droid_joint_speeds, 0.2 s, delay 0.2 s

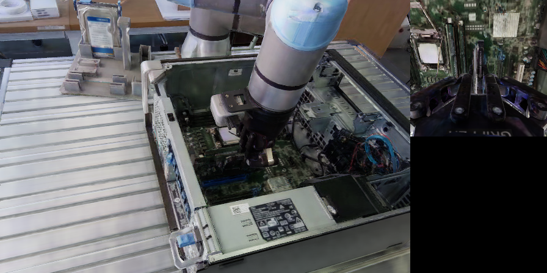R joints 65 -83 121 -123 -92 -114, 447 -72 88, -10 2 -99, 99 -1 -10, 16. Camera 756 -303 520, -63 29 -72, 30 95 12

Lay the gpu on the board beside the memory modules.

[0.00, 0.00, 0.00, 0.00, 0.00, 0.00, 1.00]
